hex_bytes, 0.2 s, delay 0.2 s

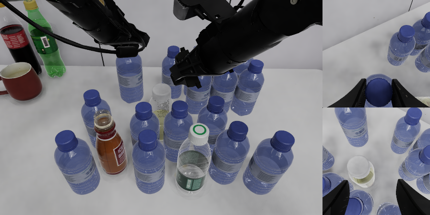R 53 232 333, -37 76 53, 83 1 56, 53. L -72 236 437, 32 75 58, 87 1 -49, 29. Camera 440, 0 70 72, 100 -1 0

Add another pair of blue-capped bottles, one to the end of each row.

7A07A279A8208117CD76984D8E789A7BF80284EE53
